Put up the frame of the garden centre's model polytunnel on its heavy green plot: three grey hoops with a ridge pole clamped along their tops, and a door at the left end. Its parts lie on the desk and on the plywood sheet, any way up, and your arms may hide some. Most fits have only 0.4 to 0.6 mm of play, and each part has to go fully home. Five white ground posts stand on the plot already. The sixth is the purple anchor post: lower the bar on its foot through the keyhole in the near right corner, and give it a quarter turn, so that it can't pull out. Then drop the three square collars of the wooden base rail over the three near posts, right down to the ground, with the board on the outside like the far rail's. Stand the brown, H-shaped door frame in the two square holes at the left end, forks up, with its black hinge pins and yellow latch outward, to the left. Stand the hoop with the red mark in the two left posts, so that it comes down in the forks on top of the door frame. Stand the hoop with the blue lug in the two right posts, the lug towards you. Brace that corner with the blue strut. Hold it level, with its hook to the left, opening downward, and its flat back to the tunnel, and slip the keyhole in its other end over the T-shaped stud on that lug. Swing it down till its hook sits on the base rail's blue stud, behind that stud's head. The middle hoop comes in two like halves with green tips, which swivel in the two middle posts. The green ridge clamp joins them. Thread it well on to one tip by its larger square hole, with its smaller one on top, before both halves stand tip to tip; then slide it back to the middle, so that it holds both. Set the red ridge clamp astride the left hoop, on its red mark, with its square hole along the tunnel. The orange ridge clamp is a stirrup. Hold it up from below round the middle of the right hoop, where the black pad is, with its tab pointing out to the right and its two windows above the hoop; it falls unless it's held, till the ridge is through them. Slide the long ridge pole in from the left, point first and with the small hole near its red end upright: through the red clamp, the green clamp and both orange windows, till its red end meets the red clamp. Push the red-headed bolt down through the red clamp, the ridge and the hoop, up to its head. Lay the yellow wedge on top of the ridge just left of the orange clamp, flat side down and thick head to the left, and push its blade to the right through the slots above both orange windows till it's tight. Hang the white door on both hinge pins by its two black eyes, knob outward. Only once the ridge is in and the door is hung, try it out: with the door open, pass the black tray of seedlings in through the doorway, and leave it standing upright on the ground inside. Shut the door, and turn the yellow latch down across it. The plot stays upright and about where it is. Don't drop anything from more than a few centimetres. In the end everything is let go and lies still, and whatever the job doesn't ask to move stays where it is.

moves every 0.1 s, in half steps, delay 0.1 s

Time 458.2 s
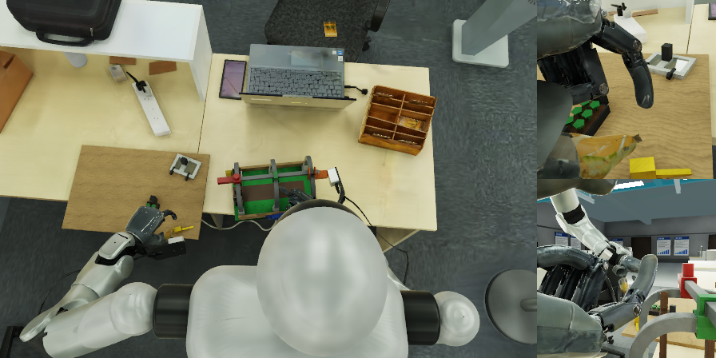C572 R516774332427443538454582535055e585778250 L428810316539591509492514401027e384745240

L482550486496488490500
L499516497499494497500
hold
hold
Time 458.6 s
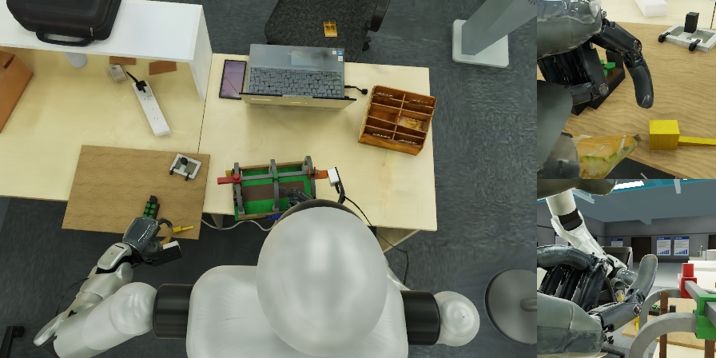C572 R516774332427443538454582535055e585778250 L424819314544589510500511401027e388750239

hold
hold
L504510506500498500496
L508516512
L510516517501496498500
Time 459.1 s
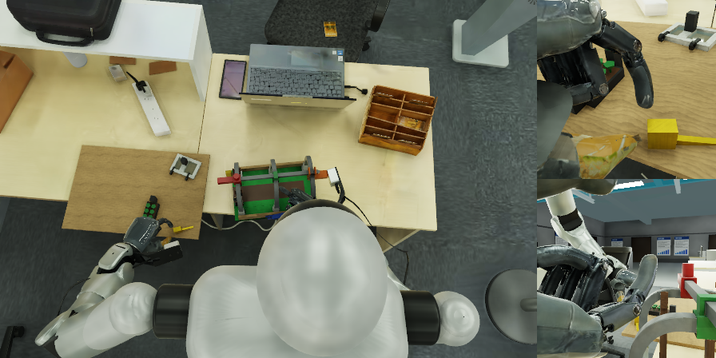C572 R516774332427443538454582535055e585778250 L425820314544589510500511401027e389751239

L509512514
L505506509
L504506506
L505508504
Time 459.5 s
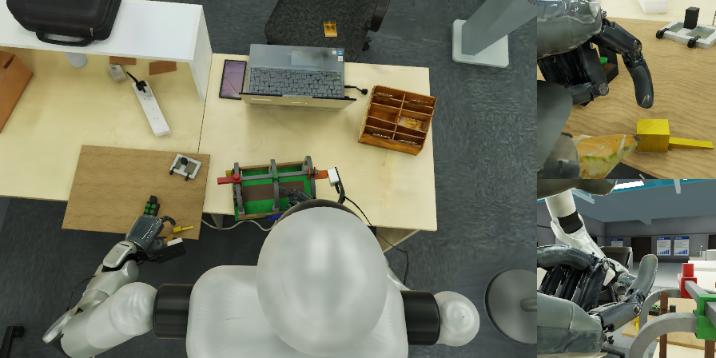C572 R516774332427443538454582535055e585778250 L426822316544589511502511401027e392753240

L507510505500498500500
L506508507
L506510507
L504506506
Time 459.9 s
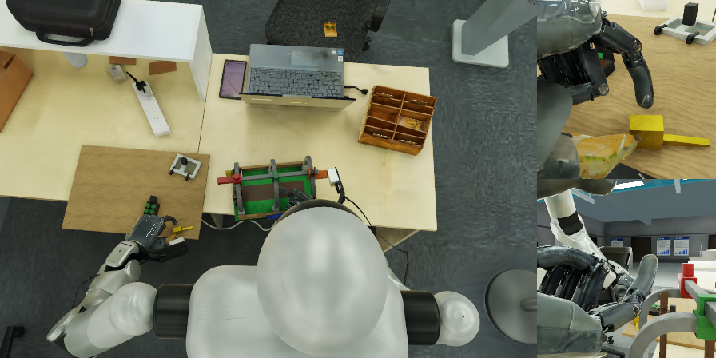C572 R516774332427443538454582535055e585778250 L427824317544589511503511401027e393755241

L503502503
hold
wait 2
L502504501
L504508500
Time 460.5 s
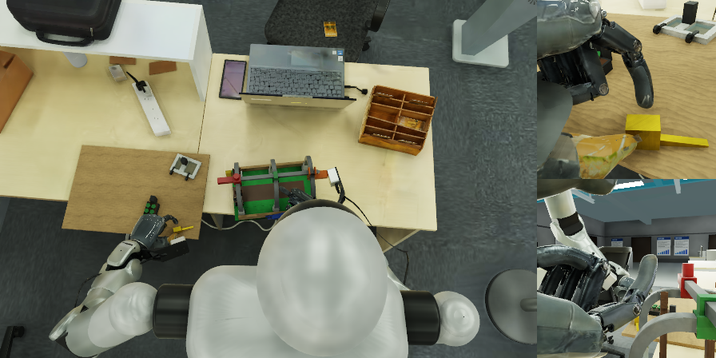C572 R516774332427443538454582535055e585778250 L428825318544589511503511401027e394756242

L506508500
L507508503
L506504502
L502502501
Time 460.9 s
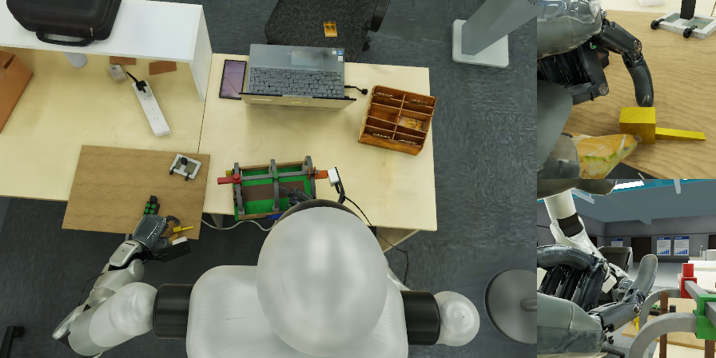C572 R516774332427443538454582535056e585778250 L429826318544589511503511401027e395757242

hold
hold
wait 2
L500498500501500498489
L500500500501500498489
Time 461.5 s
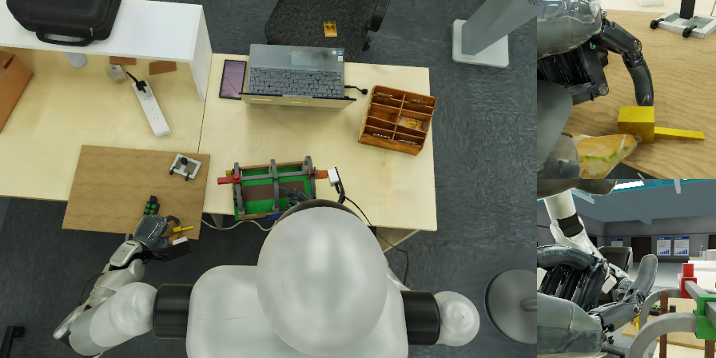C572 R516774332427443538454582535056e585778250 L429826318544589511503511401025e395757242

hold
hold
hold
hold
L499498502500498500485
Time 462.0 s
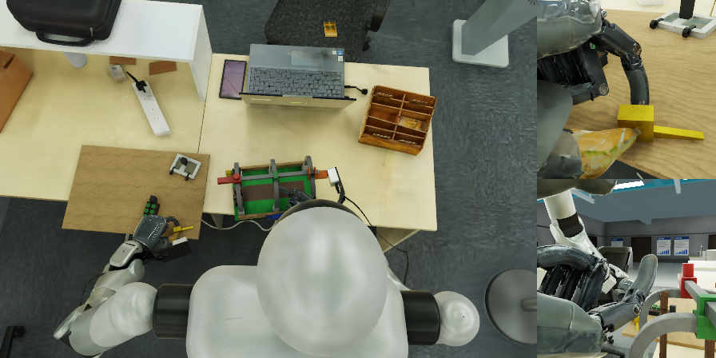C572 R516774332427443538454582535056e585778250 L429827318544589511503511401016e395757242

L500500500500500500485
L500500500500500500490
L500500500500500500490
L500500500500500500490
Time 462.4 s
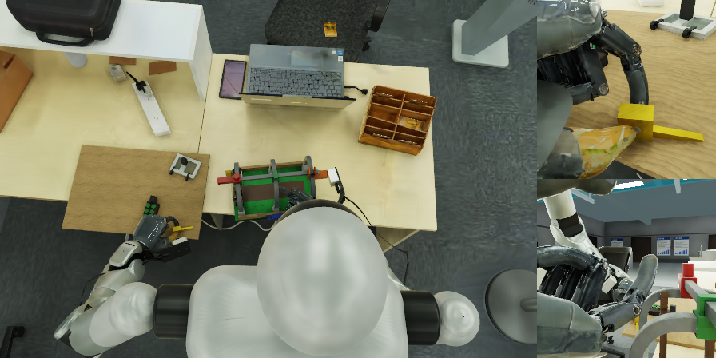C572 R516774332427443538454582535056e586778250 L429826318544589512503511401014e395757242

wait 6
R509488495512490492500 L504472501
R515478489523478485500 L507446503
R523476492527476481500 L534422511
R521480495528476479500e577484556 L564410519499504502490
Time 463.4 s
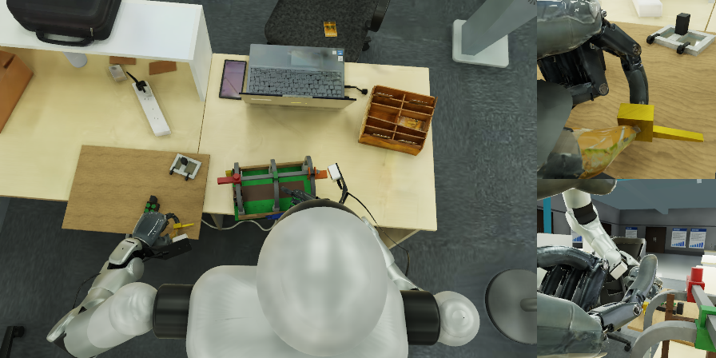C572 R517771331420445525456581539056e591777254 L431819319545589512504511401014e392754241

R522482500530476479500e579476566 L582402526502506501490
R524484505530476479500 L583404529
R522486509527476481500 L588406533503504499490
R525492514525476480500 L591408536503506497490
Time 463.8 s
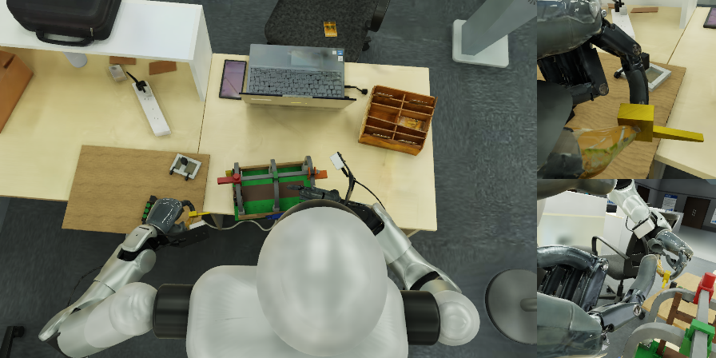C572 R521767330411454500459578547056e605772265 L447801324544589511502511401014e390753243

R526494521526476478500e562446578 L600414542505506498490
R526496527528476479500e553440579 L605418544505504498490
R527500534530476479500 L613426547505504498490
R526502538528476479500 L616434548506504496490
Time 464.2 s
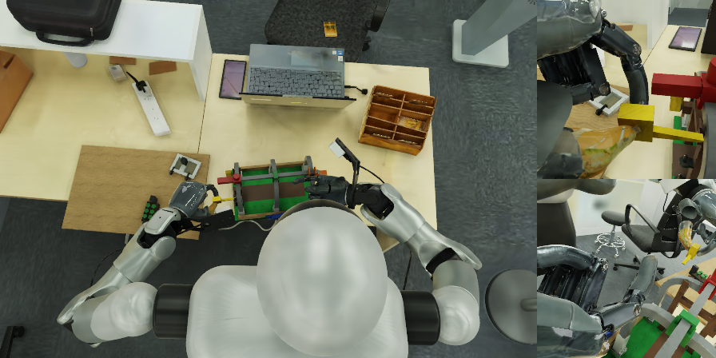C572 R525766334408469476460574555056e614763279 L467786331544589509499511401014e398759252

R526506543528478479500 L624448551506504496490
R528506550528478479500 L628462553506504496490e626548567
R528512554526476478500e495440567 L629480553506506496490e635538556
R527512558527476481500 L634492547503506493490
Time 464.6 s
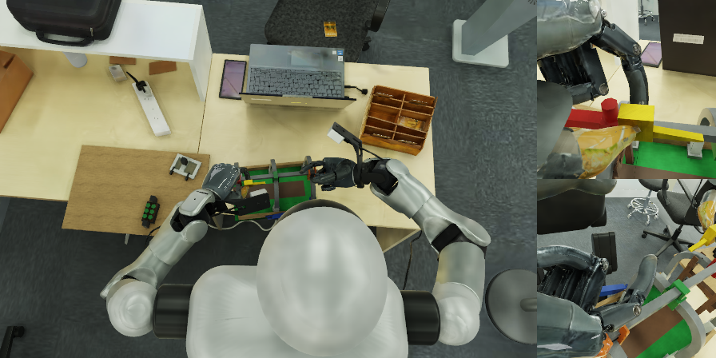C572 R530768342411488455460568561056e616752292 L490779341544589510496513401014e417768266

R524512563529478481500 L631510543502506494490
R524516565527478481500 L624520545504504495490
R524518570527478481500e429444564 L578524527e578498516
R524518574527478481500e395434570 L538520508e545502494
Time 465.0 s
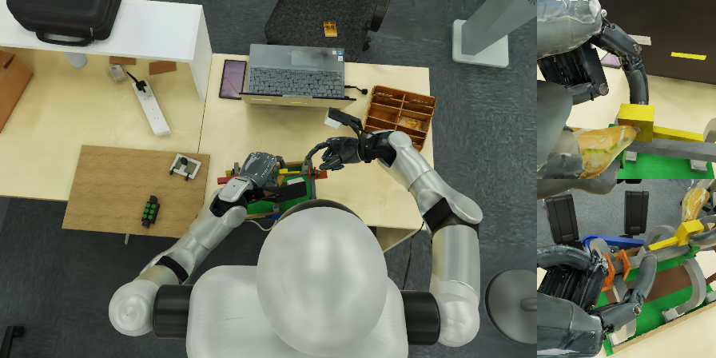C572 R536772353421511440458561567056e608743304 L513783349547588511494515401014e437770275

R514508546515488489500 L512516498
R500498517e466482516 L505506498
hold
hold
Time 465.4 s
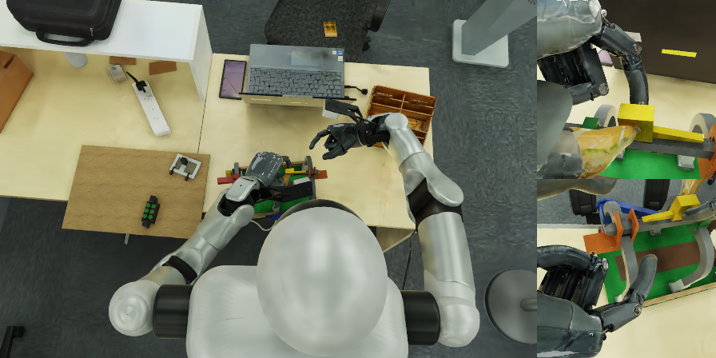C572 R538774361427522435456558569056e597736311 L516785350548587510494515401014e442771274

hold
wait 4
L502502501495500502490
L506502502492500503490
L504498506
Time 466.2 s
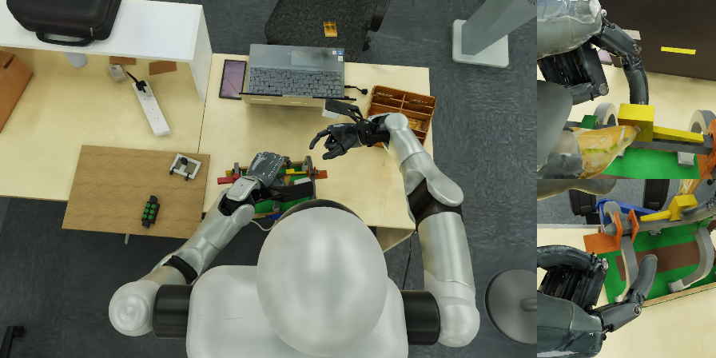C572 R538774361427521436456558569056e597736311 L517786349547588509493513401014e442771275

L503498503
hold
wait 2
L497502501
L499502502501502503490
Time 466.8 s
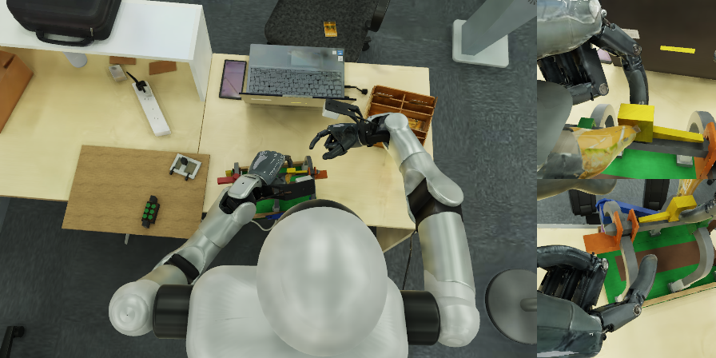C572 R538774361427521436456558569056e597736311 L517785350546588508493512401014e443770275

hold
hold
hold
hold
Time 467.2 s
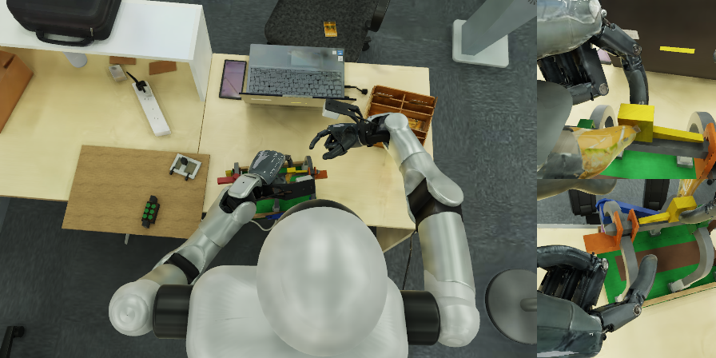C572 R538774361427521436456558569056e597736311 L517785350546589508492513401014e443770276

hold
L501502498
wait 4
L500502500
L500506500
L504504501
L510502502
L509500499
L509500499
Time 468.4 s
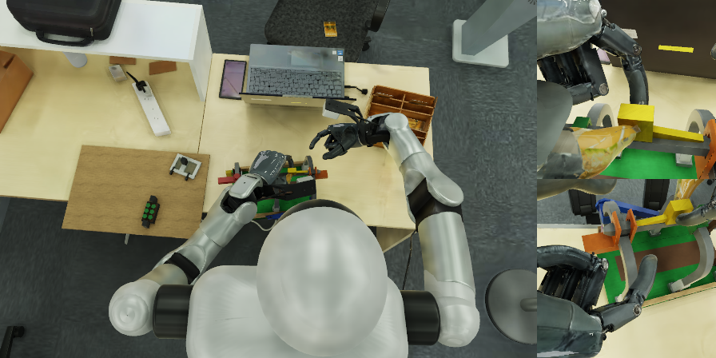C572 R538774361427521436456558569056e597736311 L518786350546589508492513401014e443770276

L511500500
L508500501
L511500500
L500500500
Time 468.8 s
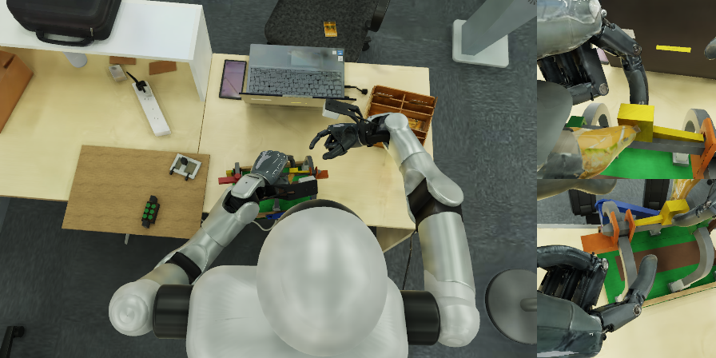C572 R538774361427521436456558569056e597736311 L519786350545589508492513401014e444770276

L500500500
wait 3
L498500499
L494500500
L494500498
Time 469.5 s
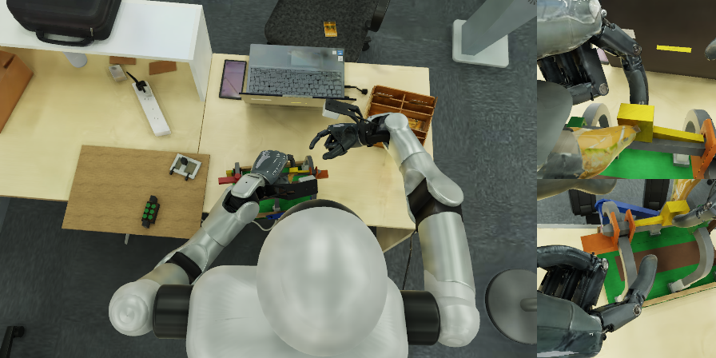C572 R538774361427521436456558569056e597736311 L519786351546589508492513401014e444770276

hold
hold
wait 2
L503500499499496502490
L505500498497494503490
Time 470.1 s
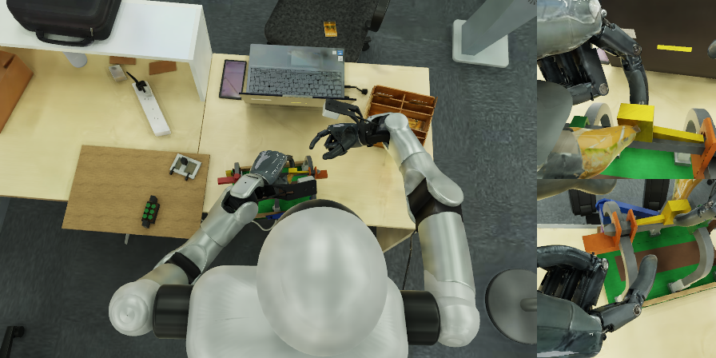C572 R538774361427521436456558569056e597736311 L518786350545589508493513401014e444770276

L510500497
L513500499
L508500501
L508502501
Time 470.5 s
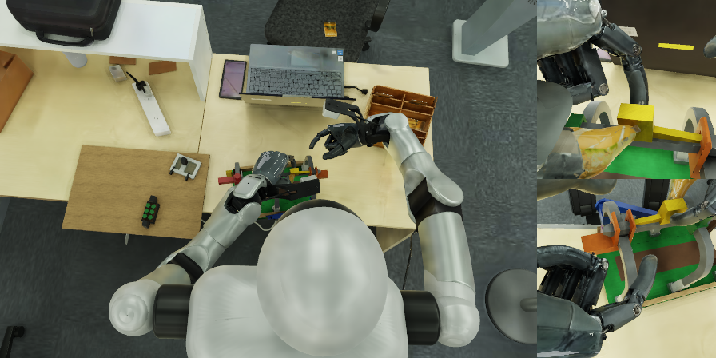C572 R538774361427521436456558569056e597736311 L520786350545589508494511401014e446770276

L510502502e517500494
L508500501e517500494
L512500498
L513500499
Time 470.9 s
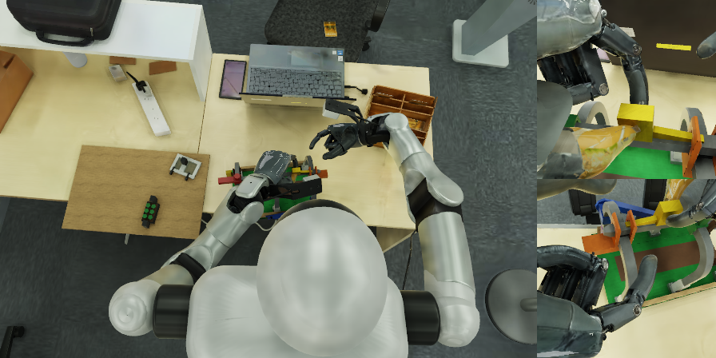C572 R538774361427521436456558569056e597736311 L521786350544589508494511401014e448770275

L509500499
L509500499
L513500501
L513500501
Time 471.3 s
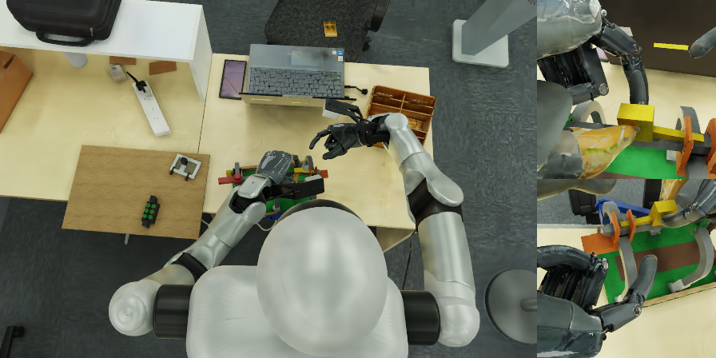C572 R538774361427521436456558569056e597736311 L523786350544589508495511401014e449770276

L513500501
L510498502
L510498502501500498490
L508498501
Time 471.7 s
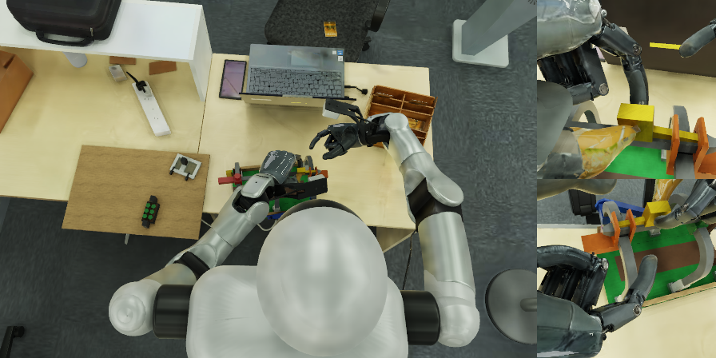C572 R538774361427521436456558569056e597736311 L525786351545589508495511401013e451769276

L508498501
L510498502
L511498500
L509498499
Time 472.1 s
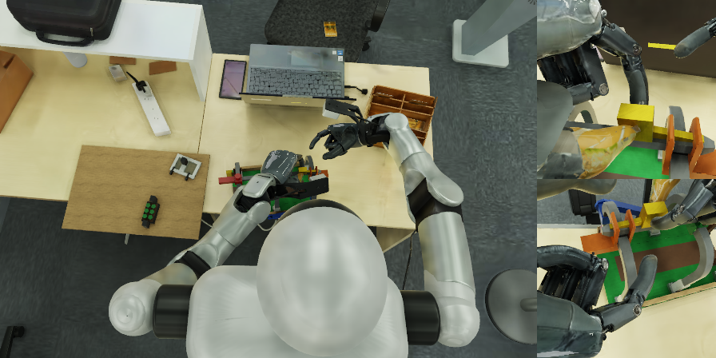C572 R538774361427521436456558569056e597736311 L526786351545589508495511401013e452769276

L500500500
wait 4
L502498501500500500507
hold
L502498501500500500514
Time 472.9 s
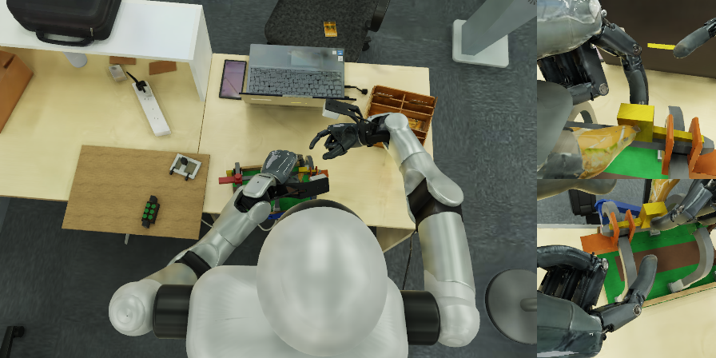C572 R538774361427521436456558569056e597736311 L526786351545589508495512401013e452769276

hold
L500498500500500500494
L500500500500500500490
L500500500500500500495
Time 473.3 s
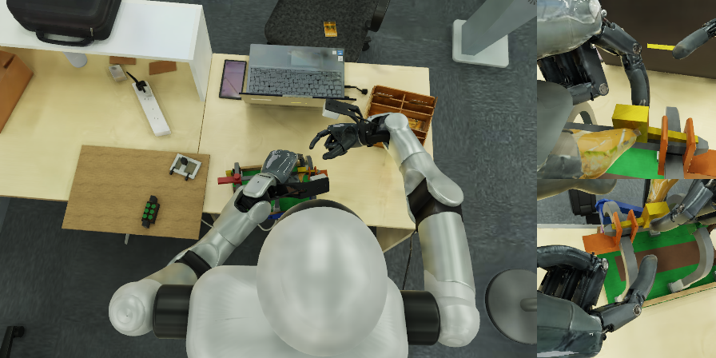C572 R538774361427521436456558569056e597736311 L526786351545589508495512401016e452769276

hold
hold
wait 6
L500500500500500500520
L500500500500500500520
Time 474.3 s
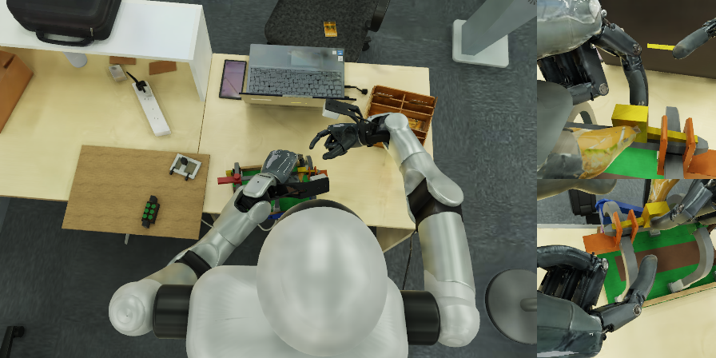C572 R538774361427521436456558569056e597736311 L526786351545589508495512401015e452769276

L500500500500500500511
hold
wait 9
L499476497
L498452493
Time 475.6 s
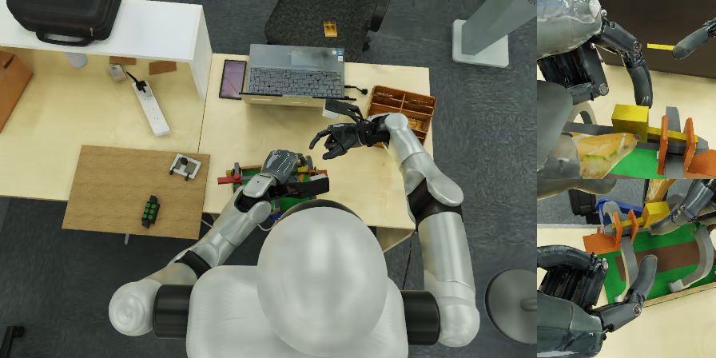C572 R538774361427521436456558569056e597736311 L526785351545589508494511401025e451769277

L454444501501500503500
L410450510502500507500
L376470520503500514500
L370482519503502519500e437504501
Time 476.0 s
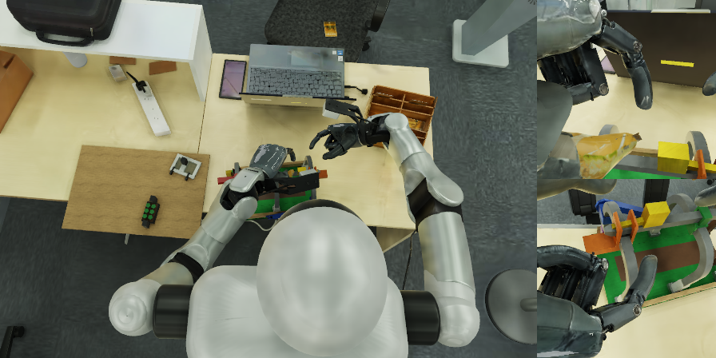C572 R538774361427521436456558569056e597736311 L515775351542590507493511401025e446769277

L364494523506504524500e437500501
L370502519503504525500
L366512522503504529500
L366512524505504532500
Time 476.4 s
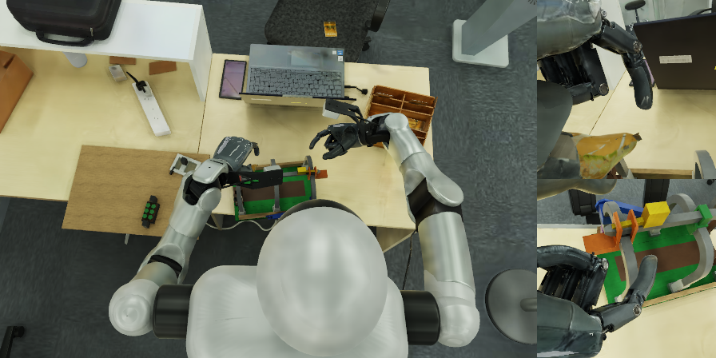C572 R538774361427521436456558569056e597736311 L489774355528596508488512401025e432769278

L365520526506506535500
L367524527507506537500
L364534528505506541500
L366538529505506541500
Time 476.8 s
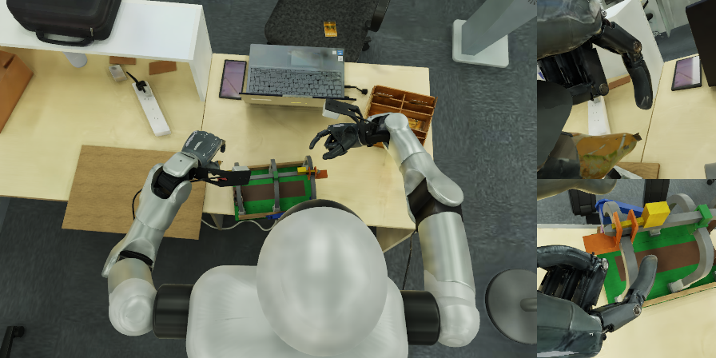C572 R538774361427521436456558569056e597736311 L464778359506599511480512403025e413763281

L368546529506506543500
L371552526506508545500
L382566526506508550500
L390576527507508552500
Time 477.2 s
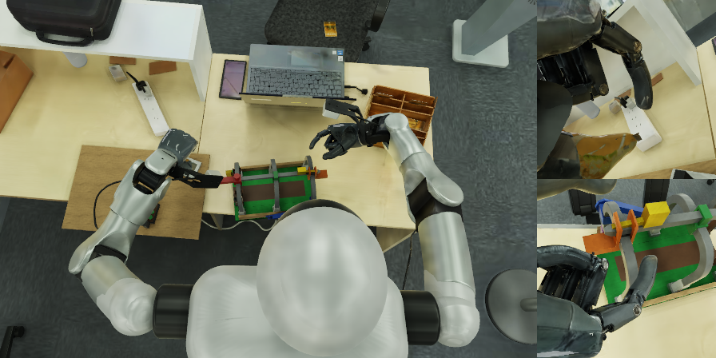C572 R538774361427521436456558569056e597736311 L440789365477596516471509405025e399754282

L427592523506510550500
L455602521506508550500
L520594510505506532500
L568578503502504516500
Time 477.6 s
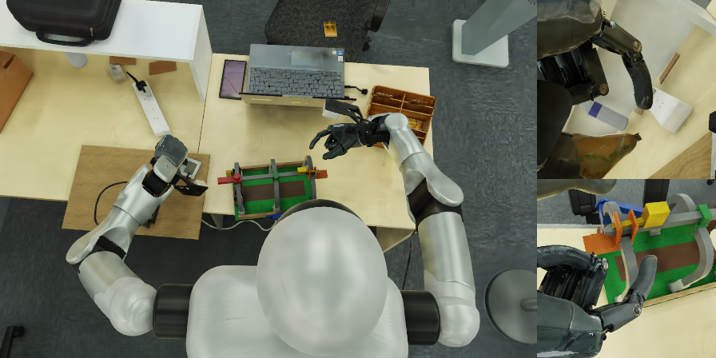C572 R538774361427521436456558569056e597736311 L427808369446581522464501407025e399753285

L560542500500504504500e537510526
L528512500e508494518
L496490509
L491496505
